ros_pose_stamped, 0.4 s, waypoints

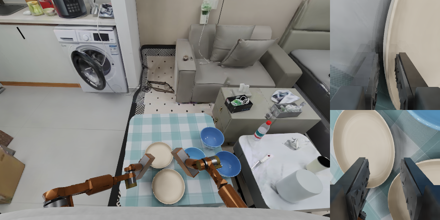R 479 -86 154, 45 27 -85, -62 -60 -51, 21. L 499 89 29, 42 -29 -86, 65 -56 51, 10. Base. Camera 73 1 1056, 67 -1 -74, 0 -100 1
right_pose: {position: {x: 0.4788, y: -0.0857, z: 0.1538}, orientation: {x: -0.880, y: 0.390, z: -0.159, w: 0.221}}
right_gripper: {position: 0.0212}
left_pose: {position: {x: 0.4994, y: 0.0892, z: 0.0291}, orientation: {x: 0.874, y: 0.406, z: 0.135, w: 0.230}}
left_gripper: {position: 0.0102}
base: {forward: 0.0000, left: 0.0000, turn_left: 0.000}

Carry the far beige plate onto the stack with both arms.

right_pose: {position: {x: 0.4788, y: -0.0854, z: 0.1537}, orientation: {x: -0.879, y: 0.390, z: -0.159, w: 0.221}}
right_gripper: {position: 0.0197}
left_pose: {position: {x: 0.5037, y: 0.0643, z: 0.0317}, orientation: {x: 0.879, y: 0.394, z: 0.134, w: 0.233}}
left_gripper: {position: 0.0085}
base: {forward: -0.0019, left: 0.0164, turn_left: 0.028}
